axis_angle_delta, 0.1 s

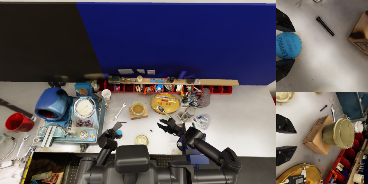R 388 -213 172, 49 59 -65, 77 -64 -1, 28. L 317 155 37, 26 -25 -93, -71 -71 0, 61. Camera 61 -39 1402, 45 2 -89, 2 -100 -1

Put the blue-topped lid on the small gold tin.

right position: 0.0 0.0 0.0; gripper: 2.8
left position: -0.1 0.0 0.2; rotation: 0.45 0.89 -0.07 0.7; gripper: 2.0
